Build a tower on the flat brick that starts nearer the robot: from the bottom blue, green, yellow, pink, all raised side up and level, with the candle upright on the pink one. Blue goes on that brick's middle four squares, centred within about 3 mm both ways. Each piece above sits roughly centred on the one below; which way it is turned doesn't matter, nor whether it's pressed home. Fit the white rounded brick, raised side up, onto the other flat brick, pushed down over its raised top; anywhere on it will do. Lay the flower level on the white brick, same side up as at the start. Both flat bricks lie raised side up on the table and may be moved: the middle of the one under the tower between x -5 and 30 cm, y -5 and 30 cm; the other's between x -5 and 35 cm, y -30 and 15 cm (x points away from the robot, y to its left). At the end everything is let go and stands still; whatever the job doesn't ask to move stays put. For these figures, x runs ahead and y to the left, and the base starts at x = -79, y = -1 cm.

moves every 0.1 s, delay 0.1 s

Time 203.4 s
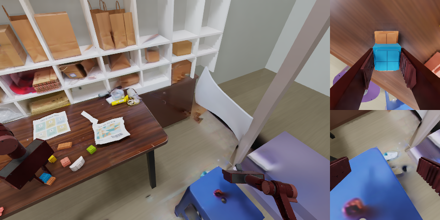C543 R597717355498579561600504498092e604655217 L373672326500600500527500596031e328603247 E500542

hold
L500500500500500500514
L500500500500500500513
hold
hold
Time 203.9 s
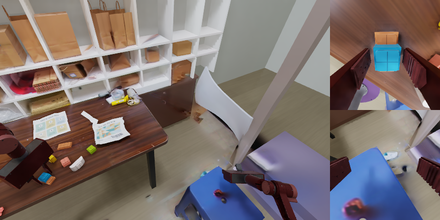C543 R597717355498579561600504498092e604655217 L372672326500600500526500596044e328603247 E500542

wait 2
L500497500
L500494500
L500492500
L500490500
L500490501
L500490501
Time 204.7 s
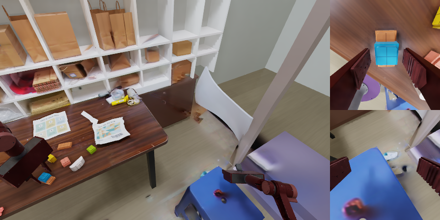C543 R597717355498579561600504498092e604655217 L373668326500600500527500596044e328602248 E500542

L500490500
L500490500
L500490500
L500490500
L500490500
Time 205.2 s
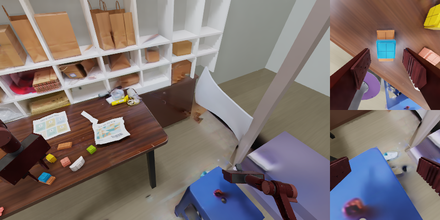C543 R597717355498579561600504498092e604655217 L373663326500600500527500596044e328601248 E500542

L500490500
L500494501
hold
hold
hold
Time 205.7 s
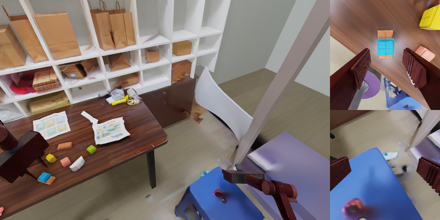C543 R597717355498579561600504498092e604655218 L373660326500600500527500596044e330601252 E500542

hold
L503501506501501500500e504503505
L513505524501504499500e515511520
L527510544501508499500e532520539
L543511557501511499500e548524552
L555511559501514499500e559522556
L561509555500515500500e565517554
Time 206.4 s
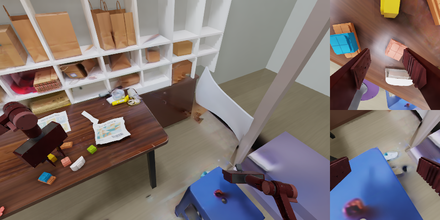C543 R598717355498579561600504498092e604655217 L388665348501600502542498591044e345608267 E500542

L561507545499514501500e565511547
L553504532499511501500e554505535
L535502518499507500500e534502520
L515500507500503500500e514501508
L503499501
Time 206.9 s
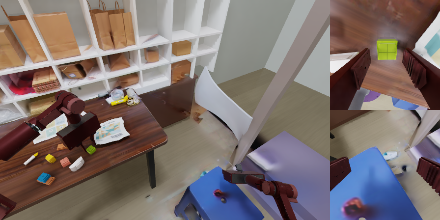C543 R598717355498579561600504498092e604655217 L410667363500600500557500582044e368612284 E500542

hold
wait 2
L498503500
L497506499
L497507499
L497507499
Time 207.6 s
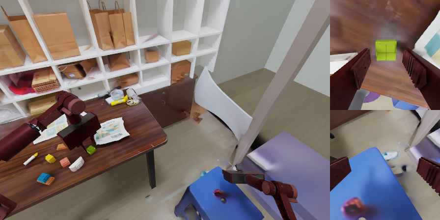C543 R597717355498579561600504498092e604655217 L409669362500600501556499583044e368613284 E500542

L498508500
L500509500
L500510500
L500510500
L500508499
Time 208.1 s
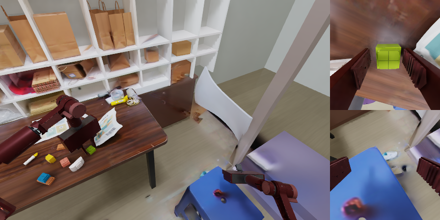C543 R597717355498579561600504498092e604655217 L408673362500600501556499583044e368614282 E500542

L499506499
L500503500
hold
L500500500500500500481
L500500500500500500481
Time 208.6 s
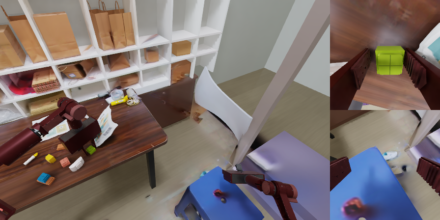C543 R597717355498579561600504498092e604655217 L408675362500600500556500583033e368615282 E500542

L500500500500500500493
L500500500500500500494
L500500500500500500494
L500500500500500500494
L500497500500500500504
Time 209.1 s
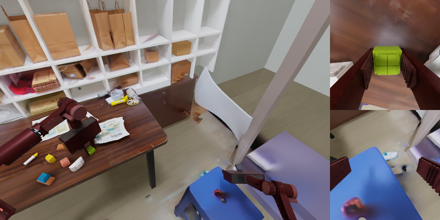C543 R597717355498579561600504498092e604655217 L408675362500600500556500583031e369614283 E500542

L500494500
L499491500499496503500
L499489500498492506500
L500488500496489509500
L500487500495487512500
L500486501496487513500
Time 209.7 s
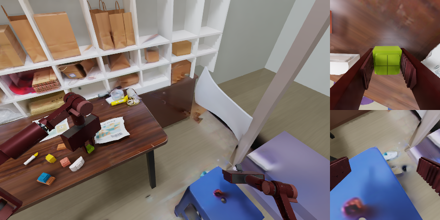C543 R597717355498579561600504498092e604655217 L407670362488599494541511590031e374611288 E500542

L500486501496487512500
L500487500497490509500
L501487500498493507500
L500493500498496504500
L501498501
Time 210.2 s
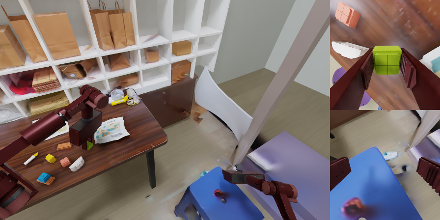C543 R597717355498579561600504498092e604655217 L407664362474596485524521595031e383606294 E500542

hold
hold
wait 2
L496500498e494502497
L485501491501499499500e480504491
L472502481e462507482
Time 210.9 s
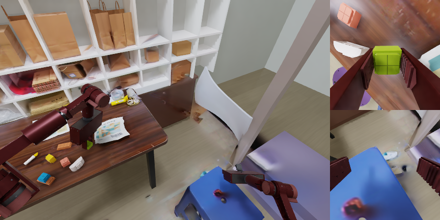C543 R598717355498579561600504498092e604655217 L405664361475596486524520595031e379606292 E500542

L461503470501499498500e449507474
L455502461e442506466
L452500453e441503461
L456498450e444498459
L462497451e452495461
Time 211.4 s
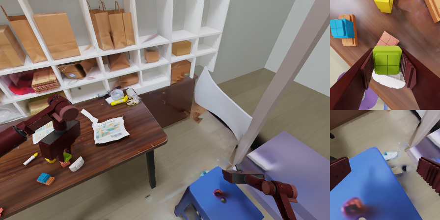C542 R600713356497579561600504499092e607651218 L386660339477596487523519596031e358605276 E500542

L471496459499501501500e464494468
L483497474e479496480
L493499490e492498492
L498500498
hold
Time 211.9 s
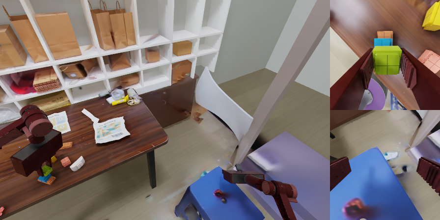C543 R597717355498579561600504498092e604655217 L376662328476596486524520595031e342606267 E500542

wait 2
L499501500
L499502499
L499502499501500499500
L498502499
L498502499
L498502500500500499500
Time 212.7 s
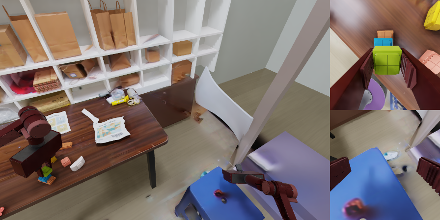C543 R597717355498579561600504498092e604655217 L375663328477596487524519595031e341607266 E500542

L498502500
L498502499501500499500
L499502499
L498502499500500499500
L499502499
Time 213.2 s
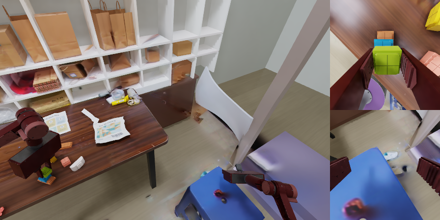C543 R597717355498579561600504498092e604655217 L375664328478597488524518595031e340607264 E500542

L499502499501500499500
hold
hold
hold
hold
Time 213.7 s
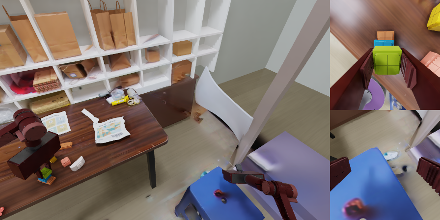C543 R597717355498579561600504498092e604655217 L374665327479597488524517596031e339607263 E500542

hold
L498501500500500499500
L496502499
L496502499501500499500
L497502499501500498500
L498502498
L498502498
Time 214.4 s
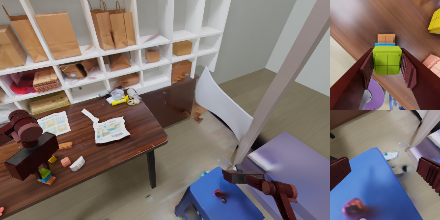C543 R597717355498579561600504498092e604655217 L373666327482598489525515596031e338607261 E500542

L499501499
L498500499501500499500
L498501499501500498500
L498501499501500498500
L499500499
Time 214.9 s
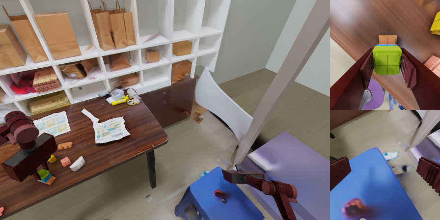C543 R597717355498579561600504498092e604655217 L372666327484598490525513596031e336607258 E500542

L498500499501500498500
L498501499502500497500
L498501499
L499501499502501496500
L499502499503501494500
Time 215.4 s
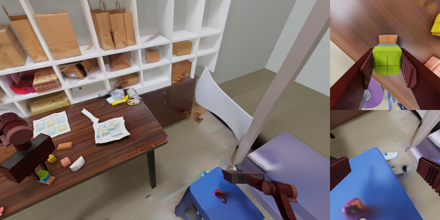C543 R598717355498579561600504498092e604655217 L372666326489599494527509596031e334606255 E500542

L498502498503500494500
L499502499503500494500
L499502499503500494500
L499502499502500495500
L499501499
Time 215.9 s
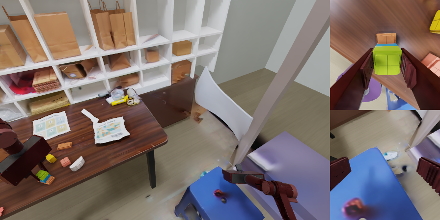C543 R597717355498579561600504498092e604655217 L371667326499600499527501596031e330606248 E500542

hold
hold
hold
L500501500501500500500
L501501501502500500500
L501501500501500500514
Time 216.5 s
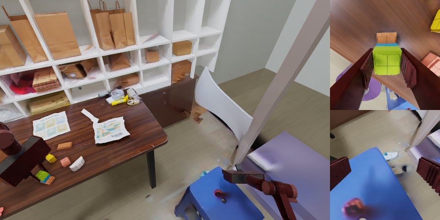C543 R597717355498579561600504498092e604655217 L371668326500600500528500596031e330606247 E500542

L500501500501500500512
hold
hold
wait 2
L500497500
L500494500
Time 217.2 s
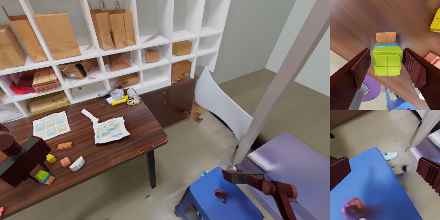C543 R597717355498579561600504498092e604655217 L371668326500600501528499596044e329606246 E500542

L500491500
L500490500
L500490500
L500490500
L500490500500495499500
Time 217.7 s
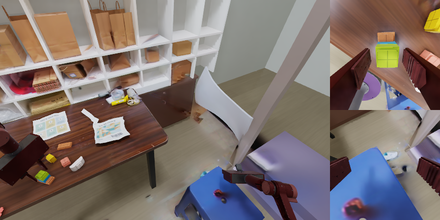C543 R597717355498579561600504498092e604655217 L371663326500600501528499596044e329605247 E500542

L500490500501490498500
L500494500501494498500
hold
hold
hold
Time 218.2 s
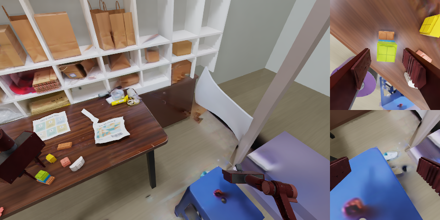C543 R597717355498579561600504498092e604655217 L371660326502600502519498598044e330606247 E500542

hold
L500498505501498500500e503503503
L502492517504495500500e508509507
L503485531509490499500e515517511
L503478541512484498500e523525515
L502475545513479496500e531531518
L499476544513475494500e538535519
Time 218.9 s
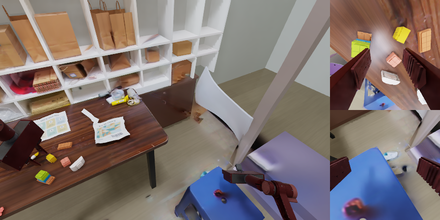C543 R597717355498579561600504498092e604655217 L371651343502598519495481598044e339615252 E500542

L495482538511470491500e544537518
L491492528507467488500e550537516
L489504517503466487500e554536514
L491517506499466486500e555533510
L495529496496468486500e554529506
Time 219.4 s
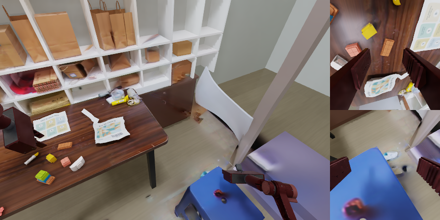C543 R597717355498579561600504498092e604655217 L365649355505595532435479573044e363632259 E500542

L499535489494471487500e550524502
L503535485492476489500e543518501
L505529486493483491500e533512500
L504518491496491495500e520507500
L502507496498497498500e508503500
